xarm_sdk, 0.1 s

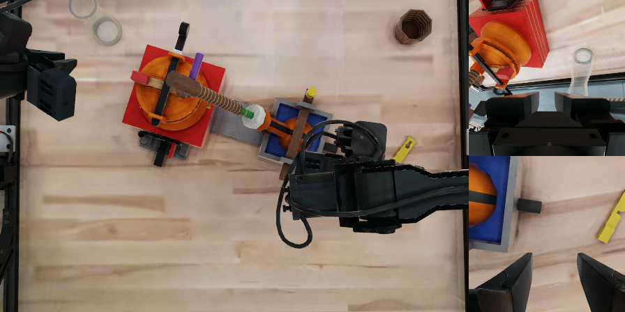R -3 -181 120, 15 -9 -98, -15 -99 7, 34. L 163 261 205, 39 -50 -77, 49 83 -28, 20. Camera -4 4 865, 4 1 -100, -1 -100 -1
right.set_servo_cartesian([-2.8, -180.7, 119.5, 175.9, -9.2, -8.0])
right.set_gripper_position(368)
left.set_servo_cartesian([162.9, 261.2, 205.1, -159.8, 34.4, 161.2])
left.set_gripper_position(211)

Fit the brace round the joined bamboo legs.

right.set_servo_cartesian([-26.9, -220.5, 91.0, 174.3, -20.6, -21.9])
right.set_gripper_position(369)
left.set_gripper_position(219)
